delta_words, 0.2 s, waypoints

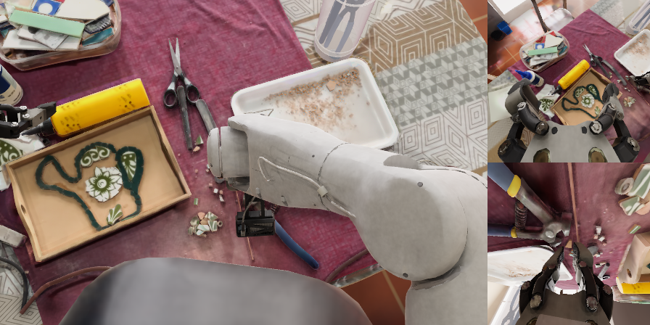R -2 916 277, -1 99 12, -100 0 -8, 16. L -345 664 336, 27 55 79, 94 2 -33, 120. Camera 932, 0 95 32, 100 0 0

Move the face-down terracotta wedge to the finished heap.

R down 5 away 1 tipaway 0 open 1
